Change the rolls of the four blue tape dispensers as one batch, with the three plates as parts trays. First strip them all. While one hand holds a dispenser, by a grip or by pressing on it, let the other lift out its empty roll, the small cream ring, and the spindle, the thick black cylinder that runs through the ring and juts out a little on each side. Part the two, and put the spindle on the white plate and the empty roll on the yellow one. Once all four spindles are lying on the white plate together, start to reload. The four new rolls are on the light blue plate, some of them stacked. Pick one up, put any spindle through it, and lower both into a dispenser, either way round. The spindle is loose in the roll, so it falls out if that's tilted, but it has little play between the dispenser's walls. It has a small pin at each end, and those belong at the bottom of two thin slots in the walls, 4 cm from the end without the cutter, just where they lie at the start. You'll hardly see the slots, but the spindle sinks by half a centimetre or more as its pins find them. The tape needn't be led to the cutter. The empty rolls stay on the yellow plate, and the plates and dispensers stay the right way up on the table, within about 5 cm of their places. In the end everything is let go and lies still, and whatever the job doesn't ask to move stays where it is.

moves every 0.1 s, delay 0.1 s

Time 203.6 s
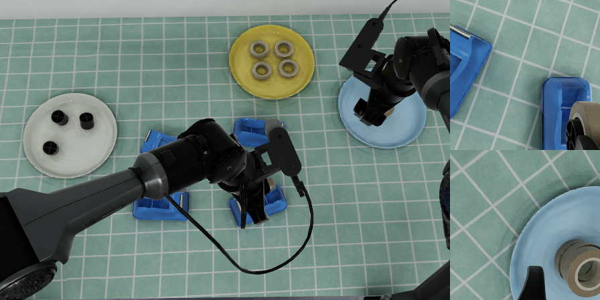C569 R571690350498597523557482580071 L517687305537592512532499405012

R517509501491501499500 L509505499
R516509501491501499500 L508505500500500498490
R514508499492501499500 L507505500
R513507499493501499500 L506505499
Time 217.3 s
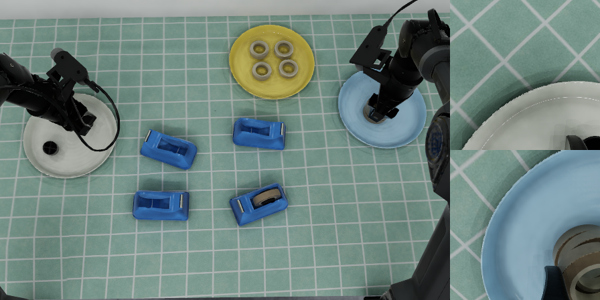C569 R580702352499600499558502581049 L435703347535591521571488431024

R501484502 L499489499
R502489502 L499493500
R502490502 L499494500
R502490502 L499495500
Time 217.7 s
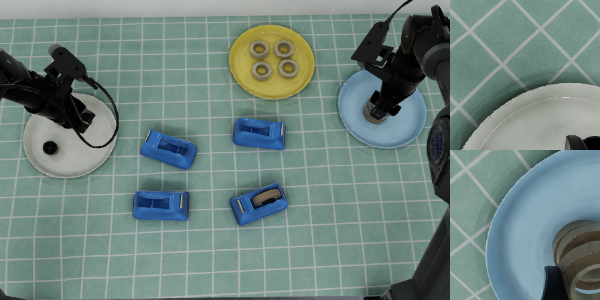C569 R580701352499600499558502581049 L435703347535591521571488431024

R502490502 L499495500
R502492502 L499495500
R501495502 L499497500
R501498501
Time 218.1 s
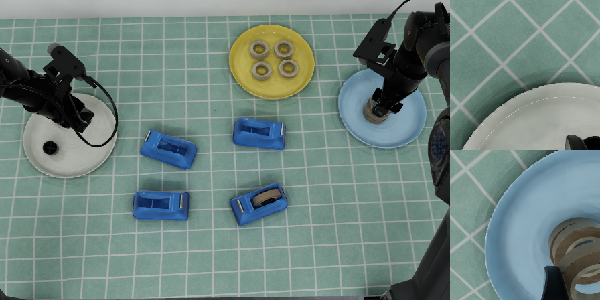C569 R580699352499600500559501581049 L435701347535591521571488431024

hold
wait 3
R497495499504500498500 L502495500500495498505
R494489497508501496500 L504490499500491496500
R487483491513500494500 L510485494498486493500
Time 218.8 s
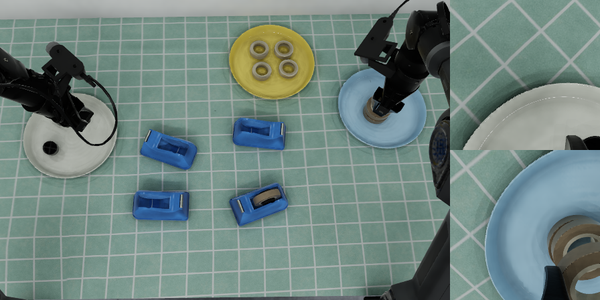C569 R580696351500600504559497580049 L436699347536590523575487435024

R481480487517500492500 L516484489495482491500
R477480484520498493500 L520484486494480489500
R476480483521497494500 L522484485493479488500
R476481483521496496500 L524485484492480487500
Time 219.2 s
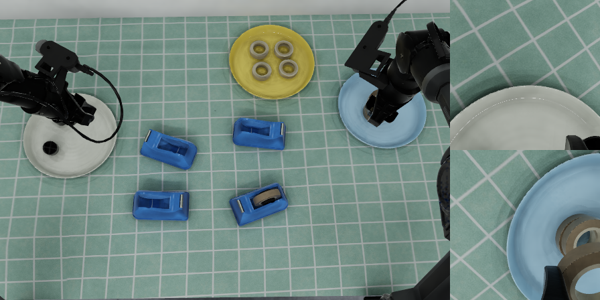C569 R573689346506597522557478580049 L440693344539588526584477451024

R476482483521496498500 L524485485492480487500
R476483484521496501500 L524485485492481487500
R476483484522495502500 L525485484491481487500
R475484485521494504500 L525485484491481486500
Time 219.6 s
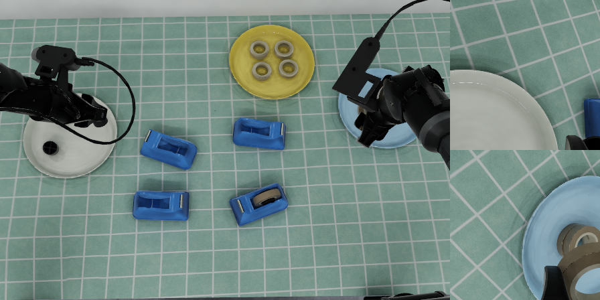C569 R566682339505590544553460575049 L447686340545584529588462472024

R475484485521493505500 L525485484491481486500
R475484486520493507500 L524485484490482486500
R474484485520493508500 L524485484490482486500
R474484485519492510500 L525485484489483485500
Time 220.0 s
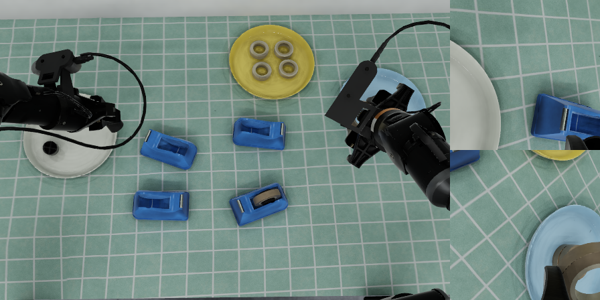C569 R559677333496577563552447568049 L455680335552580530585447494024

R474484485518491511500 L525485484489484485500
R473484485517491512500 L525485484488484485500
R472484484517491512500 L524485484487484485500
R472484484516490513500 L524485484487485484500
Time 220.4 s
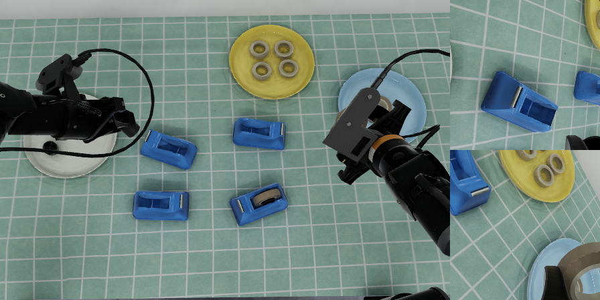C569 R552671328482562576553441561049 L463674329559575530574435515024

R472483483515489514500 L524485484487486484500
R471483482514488515500 L525485484486487484500
R471483481513488516500 L525485484485487484500
R470483481511488517500 L524485484484488485500
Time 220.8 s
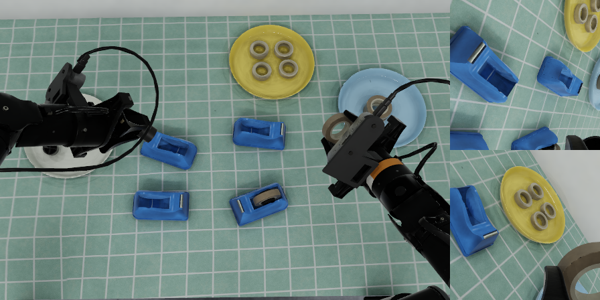C569 R544665322466546582554438557049 L471667325567568530558427535024

R470482481510487518500 L524485483484488485500
R470482480509486518500 L524485484484489485500
R469482478508485517500 L524485484483490485500
R468483477506484516500 L523486485482491485500
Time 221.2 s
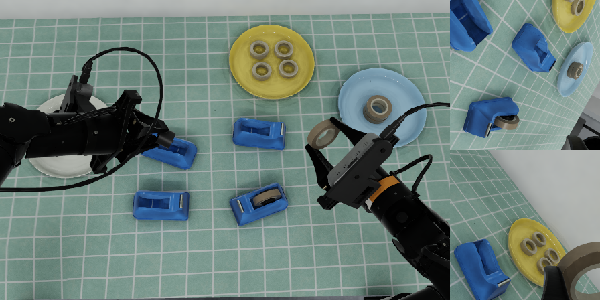C569 R536659317449528581558442557049 L479661319575561527541426554024

R468483477505483517500 L523486485482491485500
R468483477503482517500 L523486485481492486500
R467484476502481516500 L523485485481492486500
R468483476501481516500 L522485485480493486500
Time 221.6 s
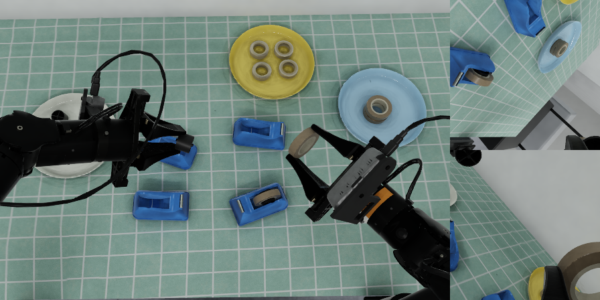C569 R527653311432513572558449564049 L486655314582553522524433571024

R469484477499481515500 L521485486480494487500
R477491482498486510500 L515492490486496491500
R477491482497485509500 L515491490485496491500
R474490483496483510500 L518488489484497490500
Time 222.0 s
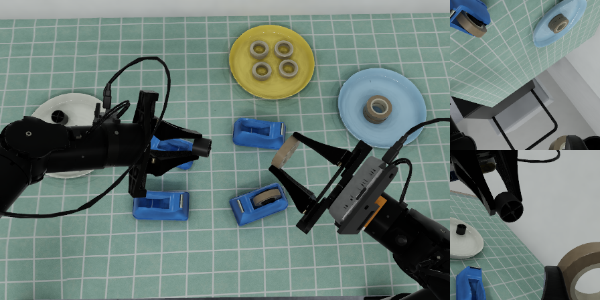C569 R520647306422503562554455571049 L492651311587546518513444582024

R470486484494480512500 L521485487480496489500
R468483485494479512500 L522483487479496488500
R477488489495485509500 L515487493486497492500
R486494492496490505500 L508492499493498495500
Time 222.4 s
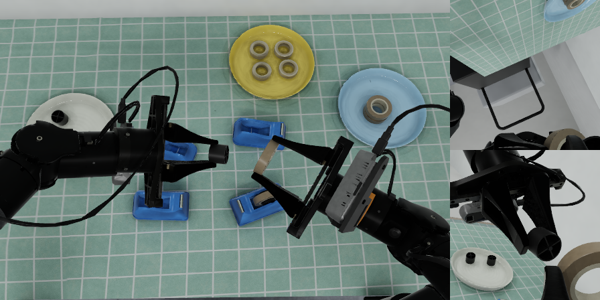C569 R512642302412496547545464582049 L498646306591539512504462592024

R492500494497494502500 L503497502498498498500
R494501495498496501500 L502499502
R495501496498497501500 L502500501
R495502496498497501500 L502500501
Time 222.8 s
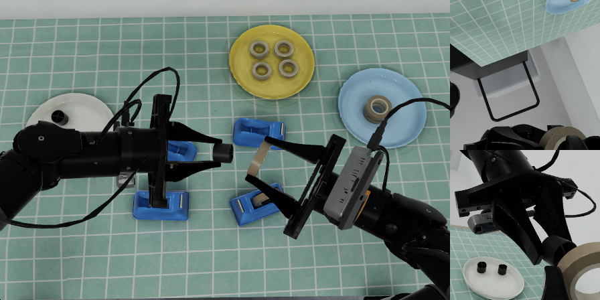C569 R511642302411496545544466583049 L499645306592538512503463593024

R497501497499498501500
R498500498
hold
hold
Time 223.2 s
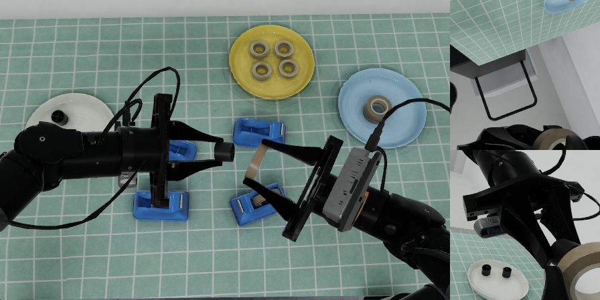C569 R510642301410495543542466584049 L499645307592537513502463593024

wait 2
R494503503
R489505506
R487506508
R491504508
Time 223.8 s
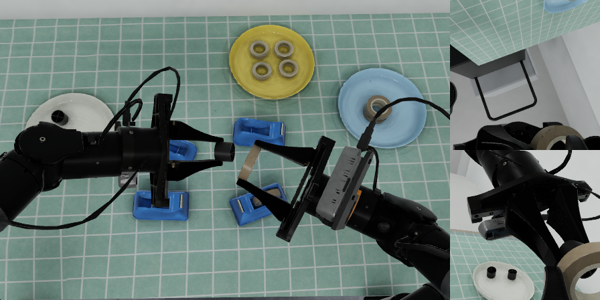C569 R507644301409496542541469586049 L499645306592537513502463593024

R493502506
R494501505
R496501504
R498499506
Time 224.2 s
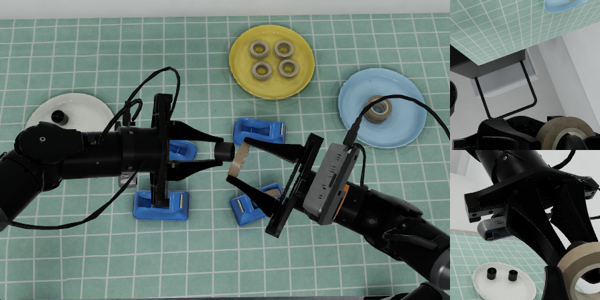C569 R504644302410495542542469585049 L499645306592537513502463593024

R499497508
R499498507
R499498507
R499499507
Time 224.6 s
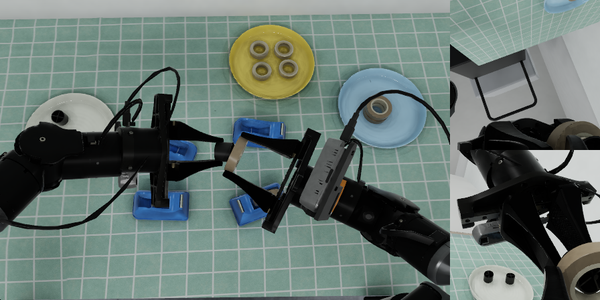C569 R503643304410495542542468585049 L499645307592537513502463593024

R500499506
R501499505
R502499504
R502499504
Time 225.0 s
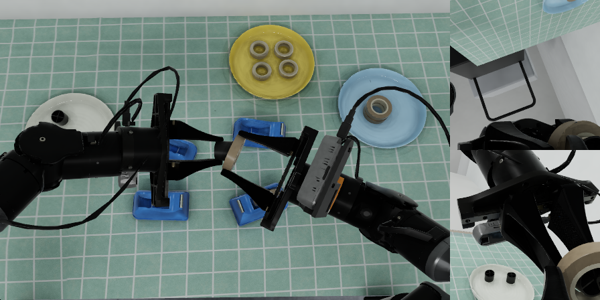C569 R503643304409496542541468585049 L499645307592537513501463593024

R502499504
R502499504
R502499504
R502499504
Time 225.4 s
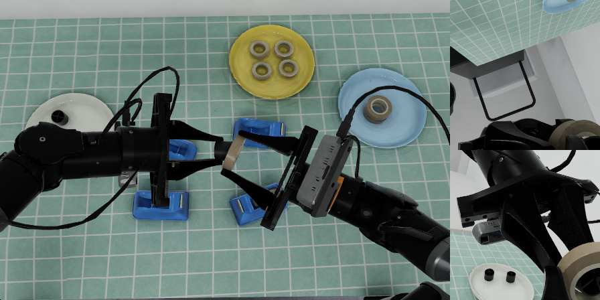C569 R503643304409496542541467585049 L499645307592537513501463593024

R502499503
R501499503
R501499502
R501499502
R501500502
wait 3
R499501500 L501500498505503501500
R497502498 L500501498511505502500
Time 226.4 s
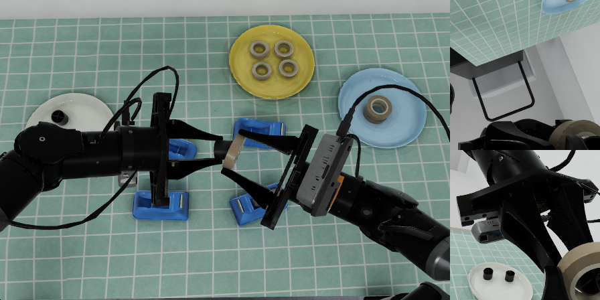C569 R503643305409496542541467585049 L499645307592537514501463593024

R496503498 L500501498514506503500
R495503498 L501501498515507503500
R495503497 L502501497514507503500
R495504496 L502501496514507503500
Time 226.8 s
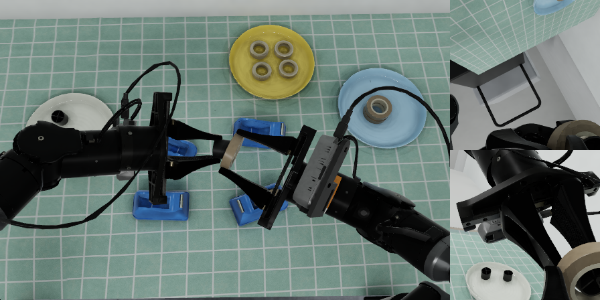C569 R502644305410496543542467584049 L499645308591538515507450586024

R495504496 L502501496516508503500
R495505496 L502501496517508503500
R495505495 L501501496519509503500
R495505495 L501501496519509503500
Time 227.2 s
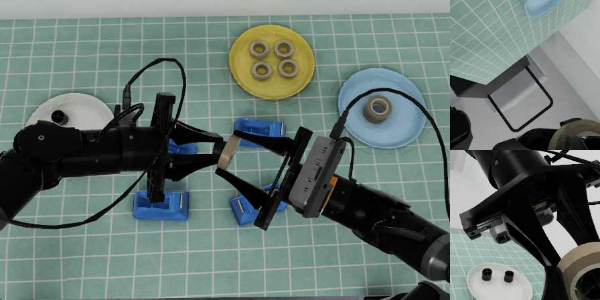C569 R501644305410496544542467584049 L499645308591538516514435575024

R495505495 L501501496518508503500
R496505495 L501501496517508503500
R496505495 L501501497517507503500
R496505495 L501501497517508503500
